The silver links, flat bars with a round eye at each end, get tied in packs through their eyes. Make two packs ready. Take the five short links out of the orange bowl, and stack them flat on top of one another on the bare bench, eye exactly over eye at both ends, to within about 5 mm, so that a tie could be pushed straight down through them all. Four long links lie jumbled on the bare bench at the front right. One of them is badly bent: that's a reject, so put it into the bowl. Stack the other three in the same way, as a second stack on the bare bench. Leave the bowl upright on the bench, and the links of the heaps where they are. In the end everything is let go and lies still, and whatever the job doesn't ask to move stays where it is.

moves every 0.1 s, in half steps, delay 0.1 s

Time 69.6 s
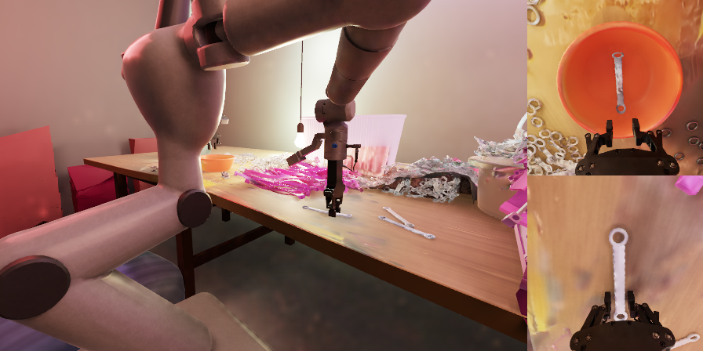C512 R549560413503600497559500581023e541455344 L435534585500600501422500438028e379451531

R499476502
R502458501
R542444494503526500500
R578436485504550501500
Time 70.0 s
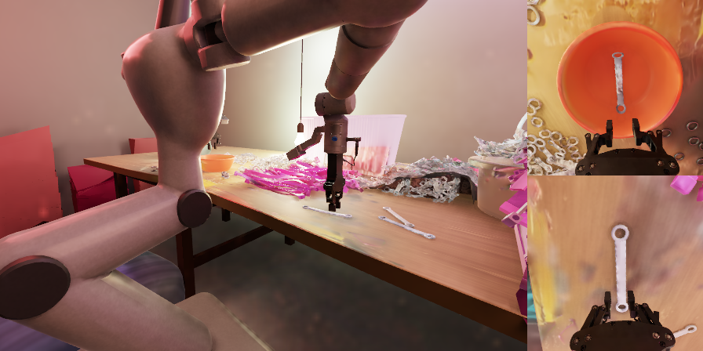C512 R550554412502600496562502579023e540455342 L435534585500600501422500438028e379451531

R610460478504568498500
R623488476504578498500
R627502469504580498500
R625502467503580500500
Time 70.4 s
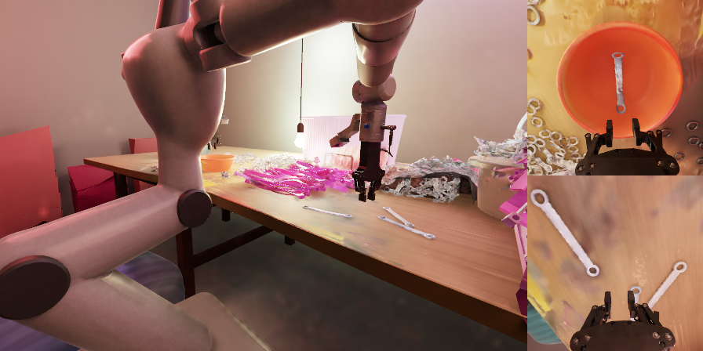C512 R571548407500600499592501539023e538455340 L435534585500600501422500438028e379451531

R596502474500560500500
R569500480498540499500e513508519
R532502490500520500500e505510507
R505504497500506500500
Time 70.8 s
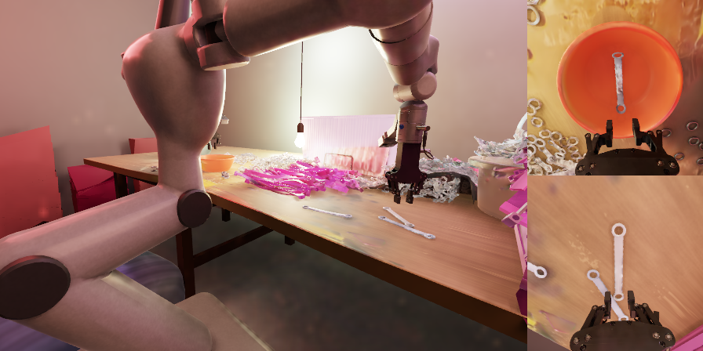C512 R589548402500600501600500500023e541455344 L435534585500600501422500438028e379451531

hold
hold
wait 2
R500520518
R500542534
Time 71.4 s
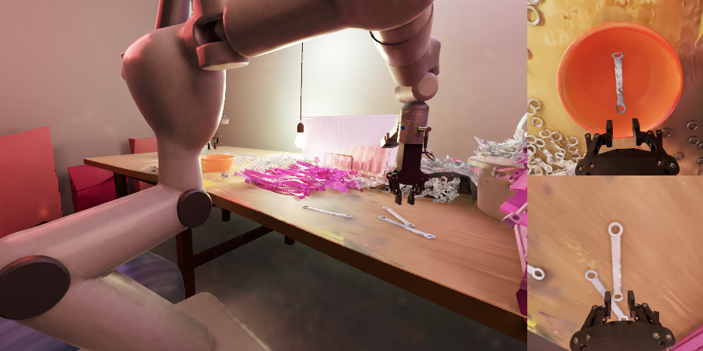C512 R589550403500600501600500499023e542456345 L435534585500600501422500438028e379451531

R498550527
R498548514
R498532506
R499518502
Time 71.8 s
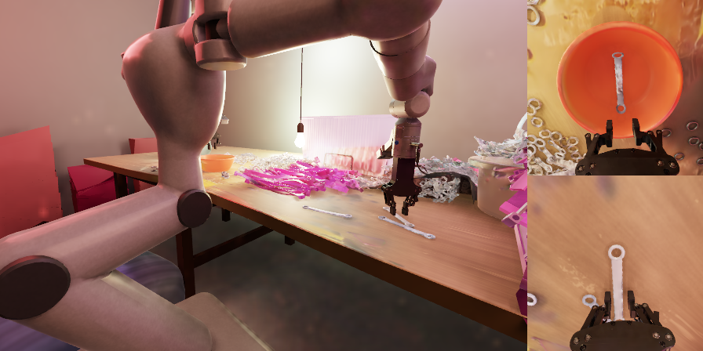C512 R588559407500600500600500500023e545457350 L435534585500600501422500438028e379451531

R502510501
R502506501
hold
hold
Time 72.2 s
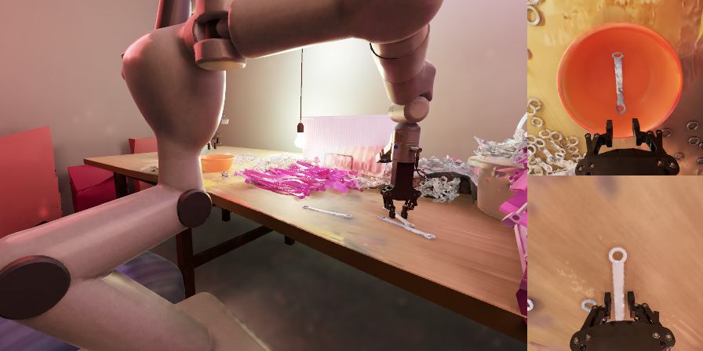C512 R589560407500600500600500500023e545458351 L435534585500600501422500438028e379451531

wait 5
R499504502500502500495
R499510502500502500495
R500508497500500500490
R498506496499500502490
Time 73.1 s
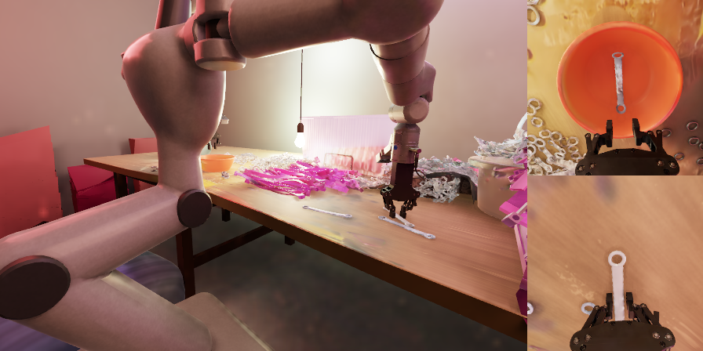C512 R589561408500600501600500499016e545458351 L435534585500600501422500438028e379451531

R500486494499500502492
R500468494497500500493
R483440501500484500495
R464422509501468498495
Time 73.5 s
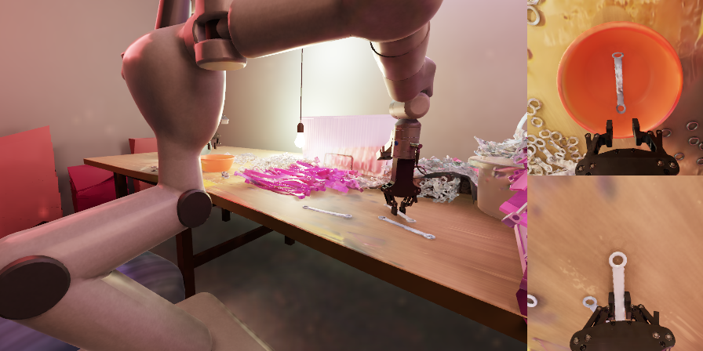C512 R587555408499600499600501505013e544456349 L435534585500600501422500438028e379451531

R445450516503454500505
R429484521503442500500
R420502516500438500500
R422504518500438500500
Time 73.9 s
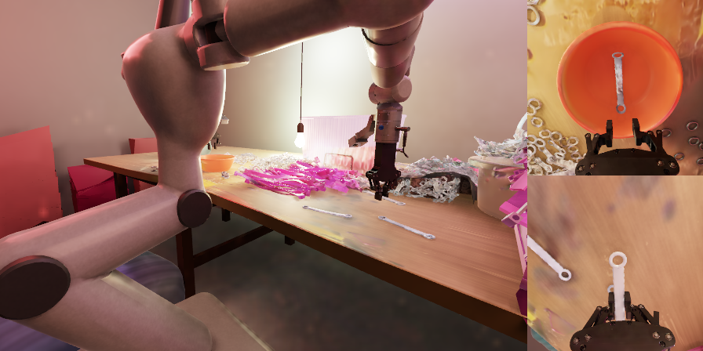C512 R576549411500600500592500538013e541455344 L435534585500600501422500438028e379451531

R422504518500438503500
R422504515499438502500
R440504512500454500500
R455504509502468501500
